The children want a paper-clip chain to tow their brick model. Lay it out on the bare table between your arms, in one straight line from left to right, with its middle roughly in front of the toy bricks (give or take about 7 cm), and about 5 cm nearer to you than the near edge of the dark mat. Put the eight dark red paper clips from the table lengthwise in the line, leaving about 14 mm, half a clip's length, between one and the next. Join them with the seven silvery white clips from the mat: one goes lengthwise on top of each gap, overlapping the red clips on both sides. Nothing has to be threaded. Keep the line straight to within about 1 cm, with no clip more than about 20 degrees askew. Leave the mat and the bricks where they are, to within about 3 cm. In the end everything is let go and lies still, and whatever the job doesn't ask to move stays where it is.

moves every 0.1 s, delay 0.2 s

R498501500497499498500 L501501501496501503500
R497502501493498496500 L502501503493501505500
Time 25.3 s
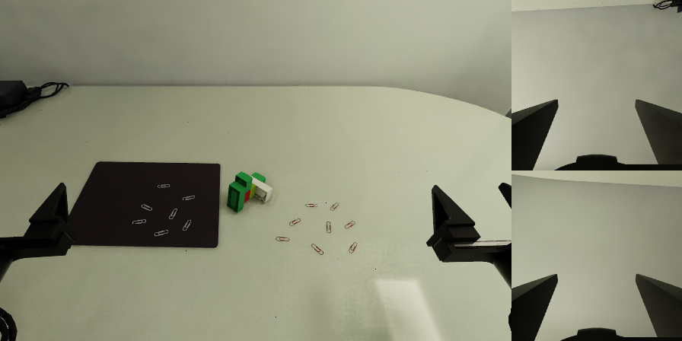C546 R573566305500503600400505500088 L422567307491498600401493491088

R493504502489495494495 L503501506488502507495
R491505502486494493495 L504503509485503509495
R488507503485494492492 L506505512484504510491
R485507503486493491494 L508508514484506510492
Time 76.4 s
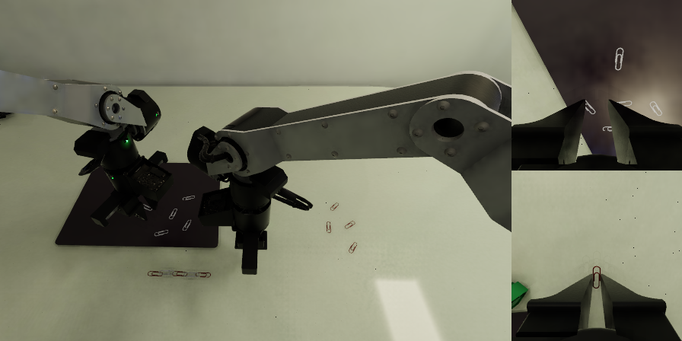C546 R497609303501600499496499400008 L446608323501600499540501592026

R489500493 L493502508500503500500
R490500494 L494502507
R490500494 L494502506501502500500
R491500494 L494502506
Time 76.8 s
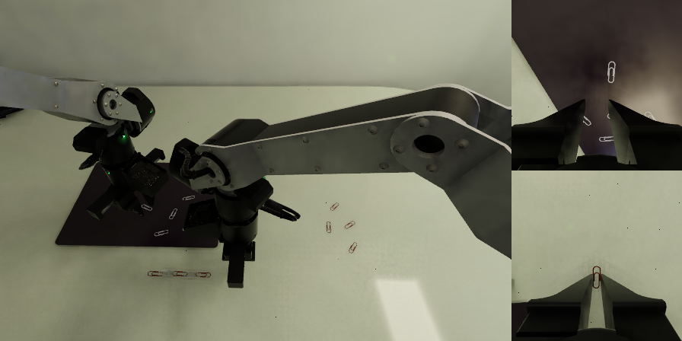C546 R494610300501600499496499400008 L443609326501600499542501591026

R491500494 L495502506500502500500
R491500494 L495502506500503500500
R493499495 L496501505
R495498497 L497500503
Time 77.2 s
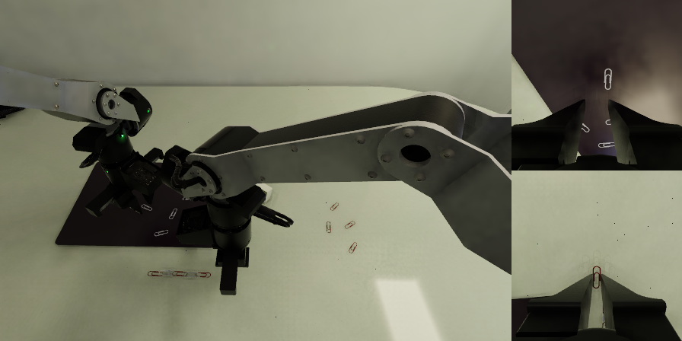C546 R491612298501600499496499400008 L442611328501600499546501589026

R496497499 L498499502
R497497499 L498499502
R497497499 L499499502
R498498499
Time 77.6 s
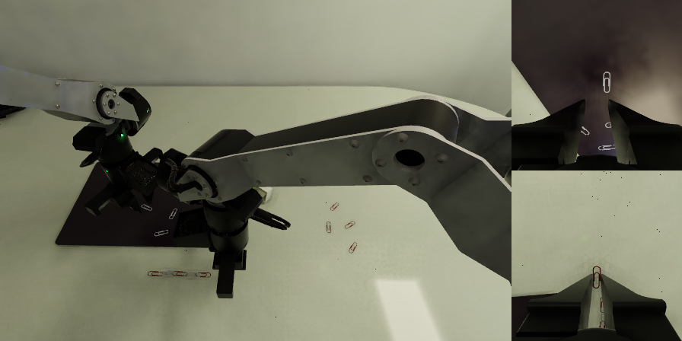C546 R491612298500600499497499400008 L441611328501600499546500589026

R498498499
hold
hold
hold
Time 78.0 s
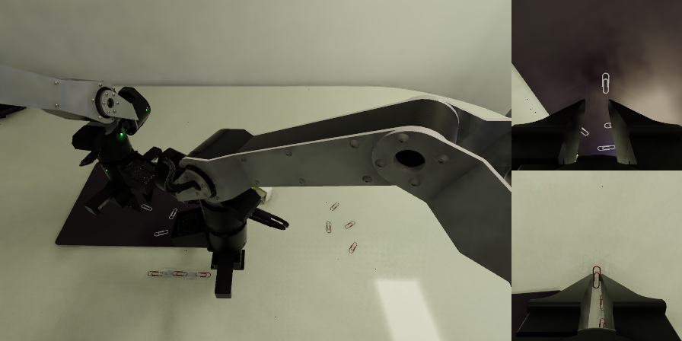C546 R490611298500600499497499400008 L441610328501600499546500589026

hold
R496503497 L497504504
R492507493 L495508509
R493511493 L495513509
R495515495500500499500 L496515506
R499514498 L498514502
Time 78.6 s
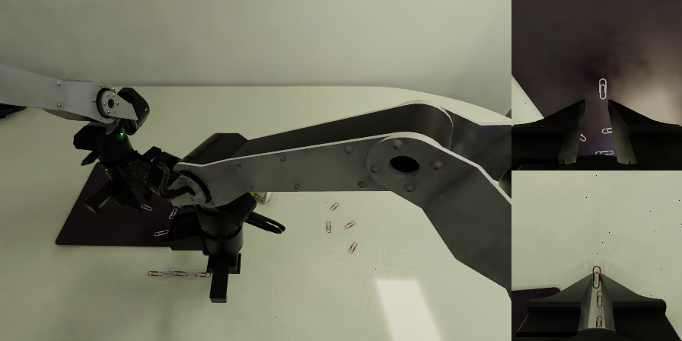C546 R488613296500600499497499400008 L440613331501600500546500589026

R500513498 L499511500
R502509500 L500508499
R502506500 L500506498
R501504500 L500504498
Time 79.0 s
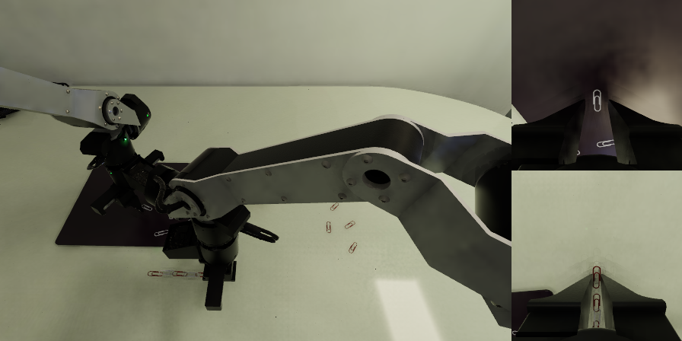C546 R487617295500600499496499400008 L440617332501600500546499589026

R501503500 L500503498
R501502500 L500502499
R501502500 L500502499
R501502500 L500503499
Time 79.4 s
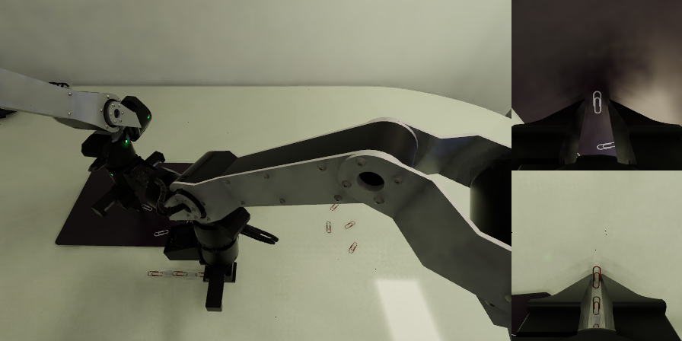C546 R487617295500600499496499400008 L440617332501600500546499589026

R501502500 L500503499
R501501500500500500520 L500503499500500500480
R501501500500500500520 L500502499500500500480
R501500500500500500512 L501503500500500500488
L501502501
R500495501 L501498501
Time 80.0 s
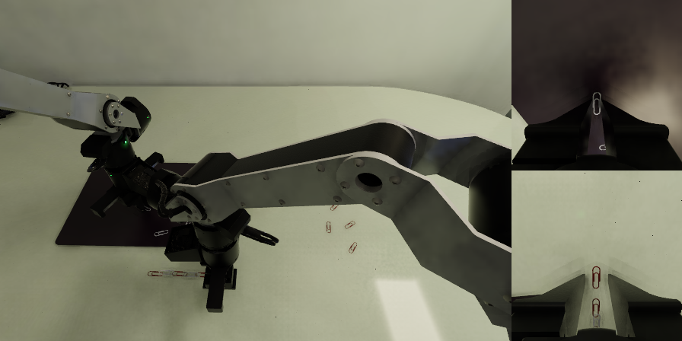C546 R487618295500600499496499400027 L439617332500600500546500589009

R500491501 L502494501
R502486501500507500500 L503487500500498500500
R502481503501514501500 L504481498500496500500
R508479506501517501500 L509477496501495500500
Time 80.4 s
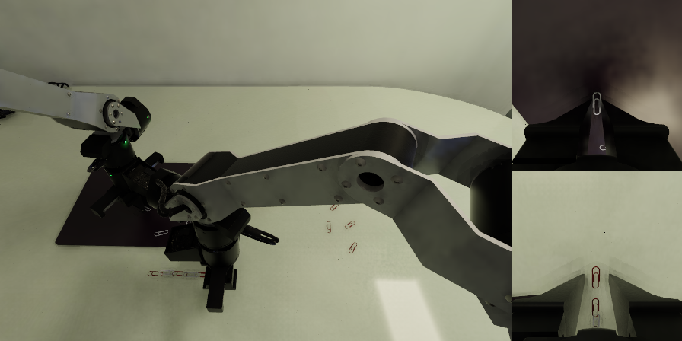C546 R487616295501600499493499400027 L439617331500600498545502589009

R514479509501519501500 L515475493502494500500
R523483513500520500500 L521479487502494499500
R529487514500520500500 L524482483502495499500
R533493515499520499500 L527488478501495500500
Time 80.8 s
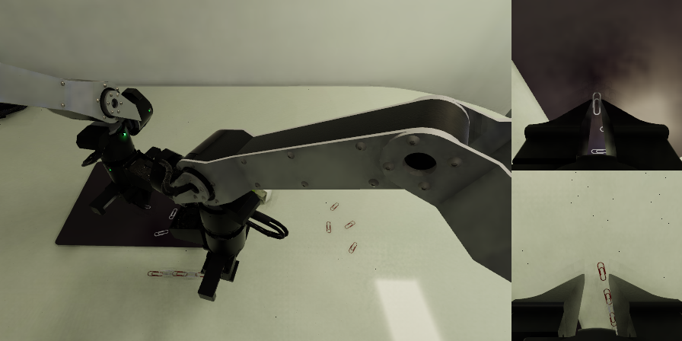C546 R491609298499600500467500406027 L443610329500600499536500593009

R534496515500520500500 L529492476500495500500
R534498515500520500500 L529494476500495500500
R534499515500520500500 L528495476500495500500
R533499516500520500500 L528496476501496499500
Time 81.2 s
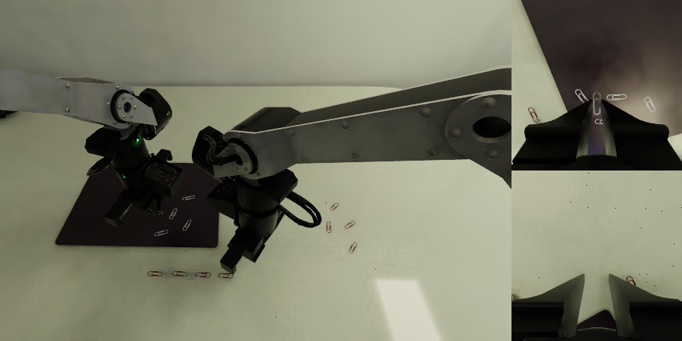C546 R505607304500600499442499419027 L453607320500600499527501596009

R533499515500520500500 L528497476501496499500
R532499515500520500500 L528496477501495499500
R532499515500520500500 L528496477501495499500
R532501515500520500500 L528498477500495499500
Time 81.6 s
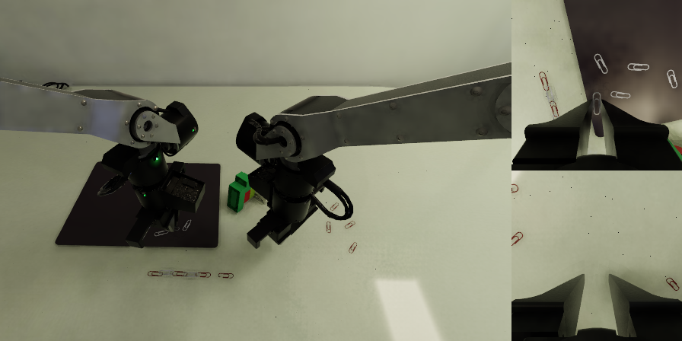C546 R517607310500600499421500438027 L463607311500600499519501598009

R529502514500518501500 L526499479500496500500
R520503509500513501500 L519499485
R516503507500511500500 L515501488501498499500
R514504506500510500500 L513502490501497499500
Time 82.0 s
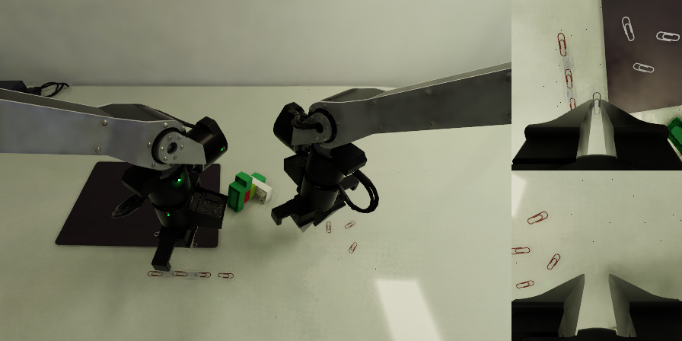C546 R528608315500600500409500459027 L472608303500600499513501599009

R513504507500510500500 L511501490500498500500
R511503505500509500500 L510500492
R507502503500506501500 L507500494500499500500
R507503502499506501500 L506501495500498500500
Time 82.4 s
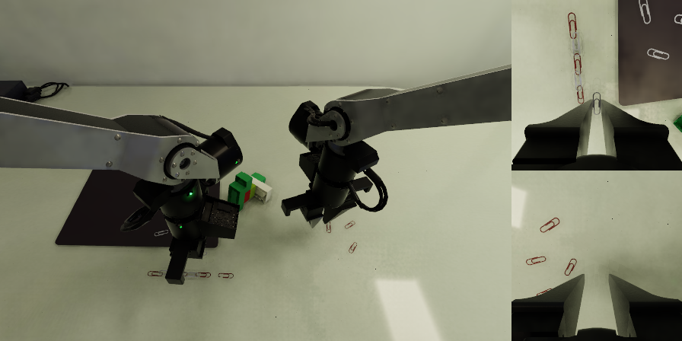C546 R533609317500600500404500471027 L476609300500600500509500600009

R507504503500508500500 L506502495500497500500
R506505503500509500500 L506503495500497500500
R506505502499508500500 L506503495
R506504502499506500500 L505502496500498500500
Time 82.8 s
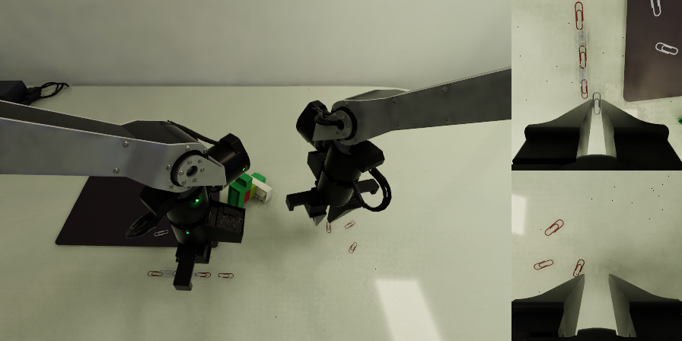C546 R535610318499600500402500481027 L478610299500600500505500600009

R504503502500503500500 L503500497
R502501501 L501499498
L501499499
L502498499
